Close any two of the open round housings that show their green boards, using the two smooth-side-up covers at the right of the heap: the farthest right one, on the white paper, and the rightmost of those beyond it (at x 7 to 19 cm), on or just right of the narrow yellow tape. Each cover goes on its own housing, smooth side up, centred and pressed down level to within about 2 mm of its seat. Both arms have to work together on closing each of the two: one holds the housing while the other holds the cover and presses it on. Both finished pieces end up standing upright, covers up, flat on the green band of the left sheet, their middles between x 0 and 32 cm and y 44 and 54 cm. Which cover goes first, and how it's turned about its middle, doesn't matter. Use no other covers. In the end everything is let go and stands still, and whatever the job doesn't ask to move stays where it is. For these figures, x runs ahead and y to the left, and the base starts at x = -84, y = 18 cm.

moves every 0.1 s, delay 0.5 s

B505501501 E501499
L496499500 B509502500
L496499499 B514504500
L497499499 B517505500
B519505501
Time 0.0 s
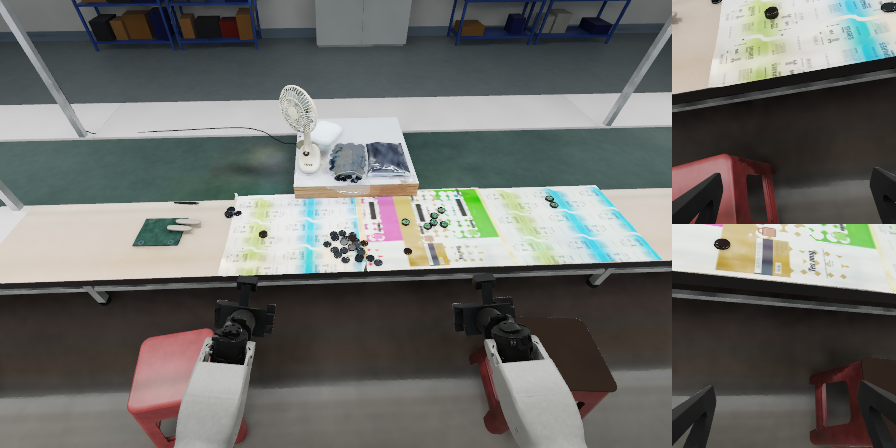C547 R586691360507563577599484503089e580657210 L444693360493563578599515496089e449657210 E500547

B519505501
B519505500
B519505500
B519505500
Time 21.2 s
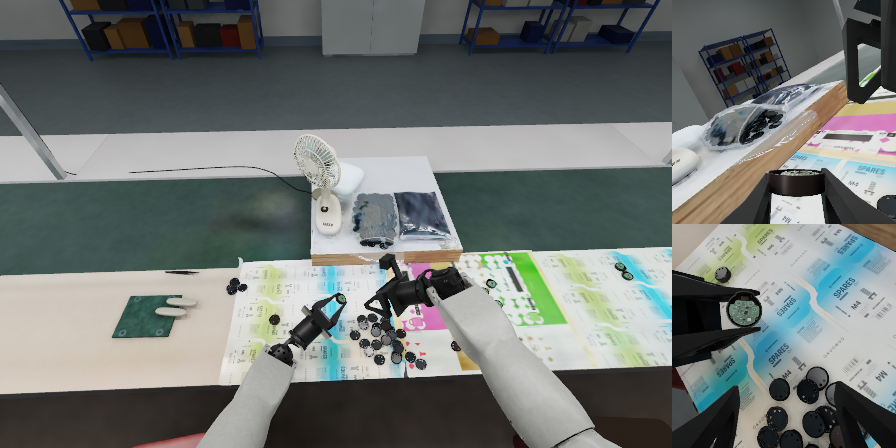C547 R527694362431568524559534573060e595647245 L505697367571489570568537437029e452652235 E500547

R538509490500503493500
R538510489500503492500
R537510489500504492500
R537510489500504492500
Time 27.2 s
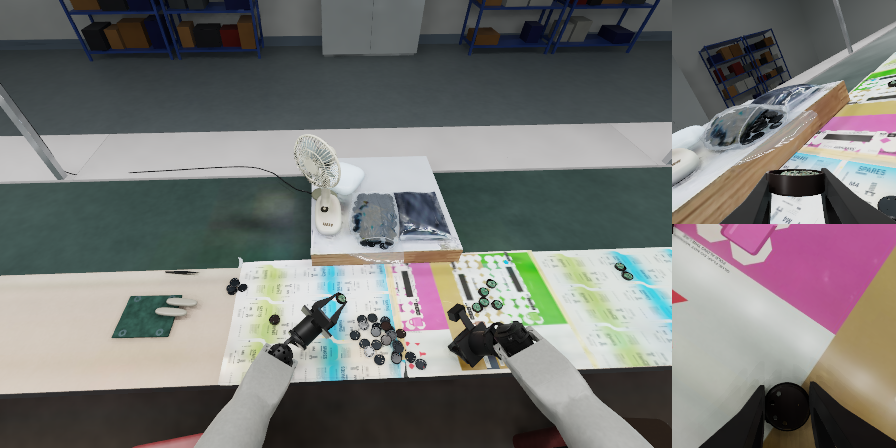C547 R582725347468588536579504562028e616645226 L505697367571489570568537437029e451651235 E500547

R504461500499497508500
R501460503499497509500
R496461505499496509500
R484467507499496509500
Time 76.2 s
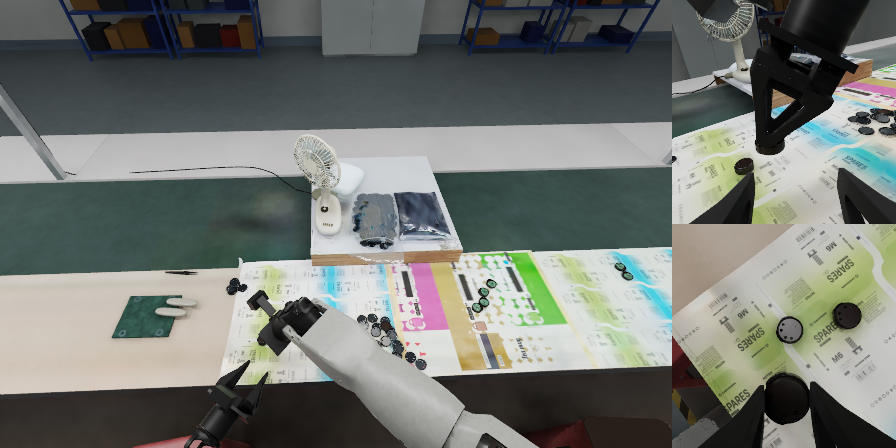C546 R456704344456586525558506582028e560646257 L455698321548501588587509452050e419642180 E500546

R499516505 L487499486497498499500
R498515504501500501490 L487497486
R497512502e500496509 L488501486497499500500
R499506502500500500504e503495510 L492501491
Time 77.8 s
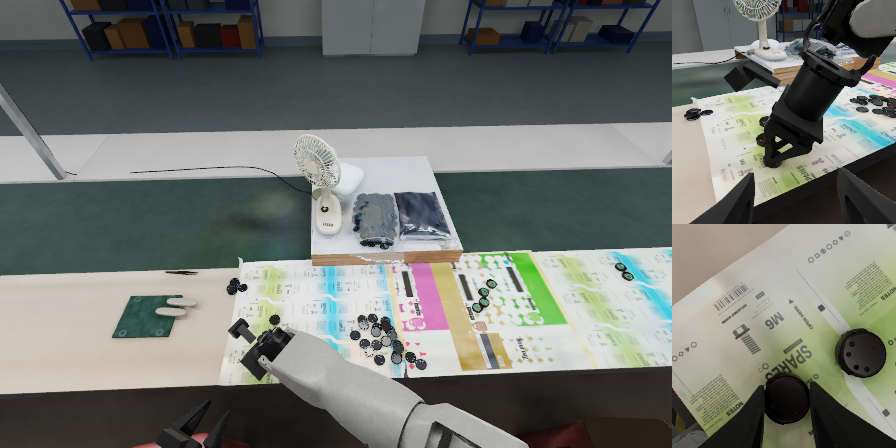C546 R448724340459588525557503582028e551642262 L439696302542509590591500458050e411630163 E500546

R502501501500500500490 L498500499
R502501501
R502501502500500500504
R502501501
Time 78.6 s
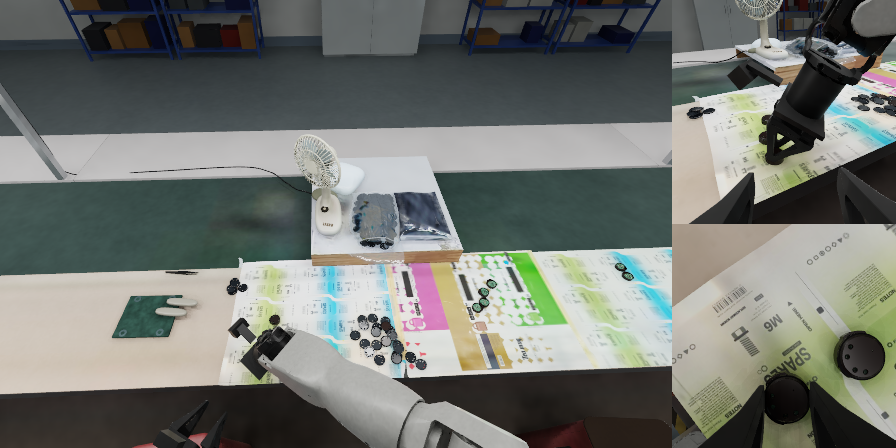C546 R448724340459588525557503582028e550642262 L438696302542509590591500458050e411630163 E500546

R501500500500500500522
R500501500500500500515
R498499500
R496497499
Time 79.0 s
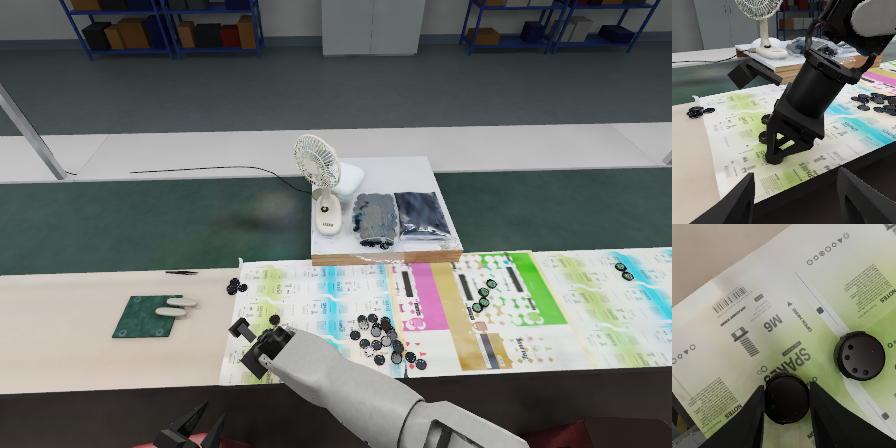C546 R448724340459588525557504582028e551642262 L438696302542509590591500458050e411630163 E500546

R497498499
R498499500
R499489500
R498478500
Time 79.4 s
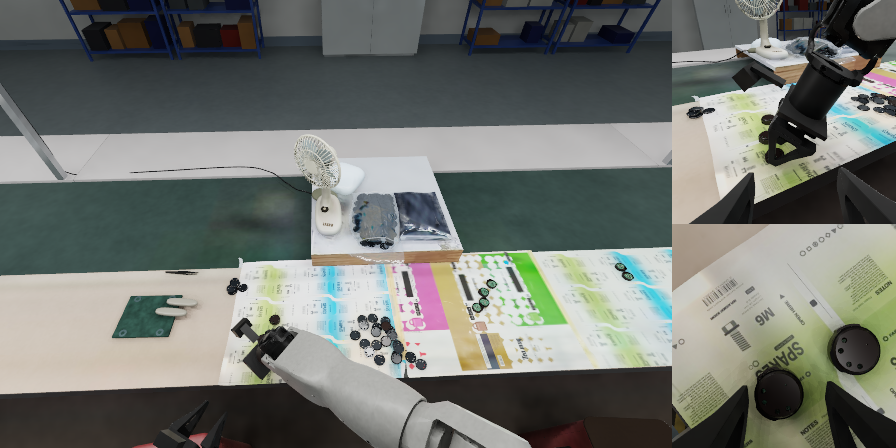C546 R449725340460588525557503582048e551642262 L438696302542509590591500458050e411630163 E500546

R501470499
R505468500
R513471497
R516473494e528502503
R517479492e529501504
R517480495
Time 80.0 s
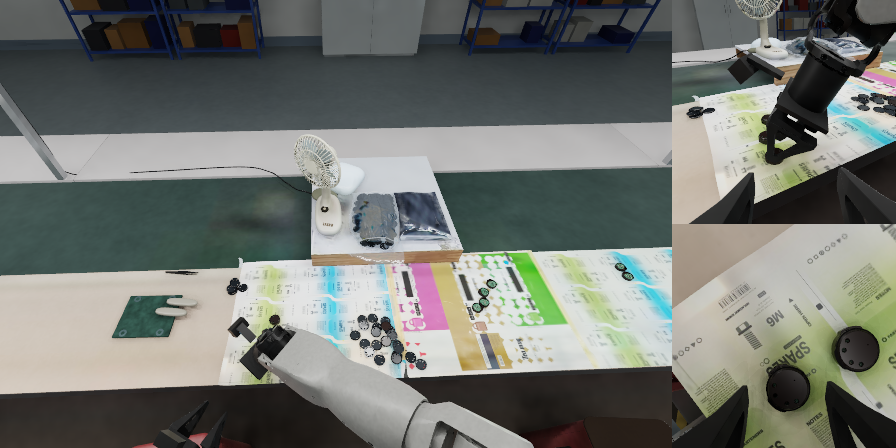C546 R448720339460588525556503583048e553642262 L438696302542509590591500458050e411630163 E500546

R511486500
R504494501
hold
hold
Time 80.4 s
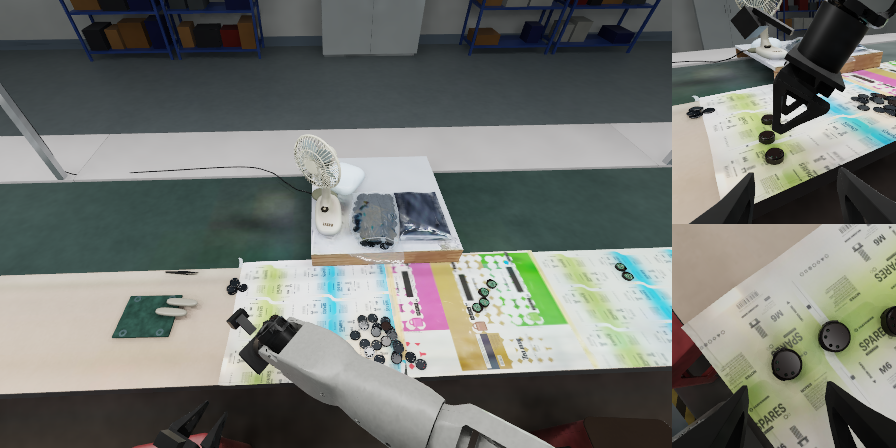C546 R451708337459588525557504582048e561644262 L438696302542509590591500458050e411630163 E500546

hold
hold
hold
hold
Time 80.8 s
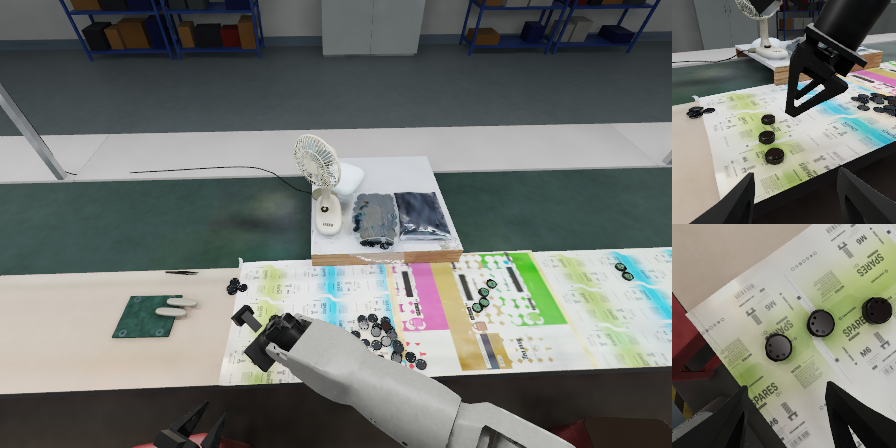C546 R455703337459588526557502582048e566644262 L438696302542509590591500458050e411630163 E500546

hold
hold
hold
hold
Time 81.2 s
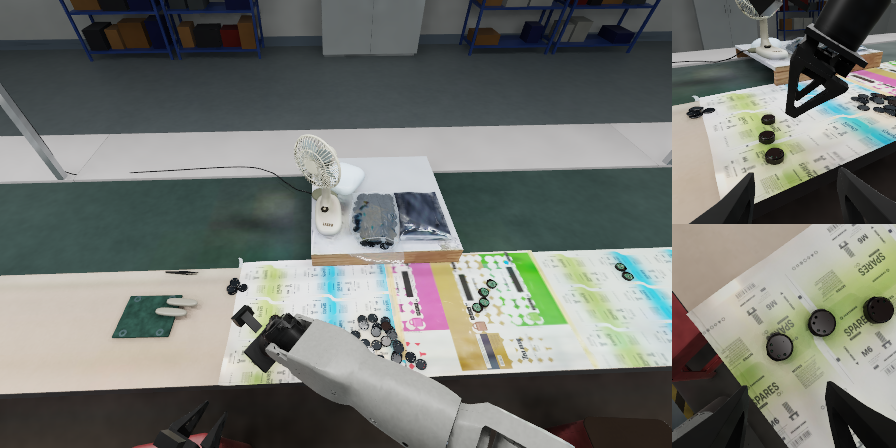C546 R455703337459588526557503582048e566644262 L438696302542509590591500458050e411630163 E500546

hold
hold
hold
hold
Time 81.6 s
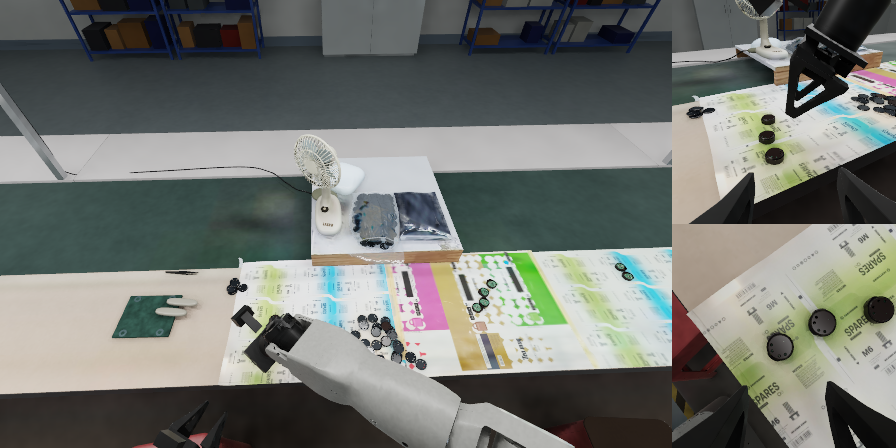C546 R455703336459588525557503582048e566644262 L438696302542509590591500458050e411630163 E500546

done
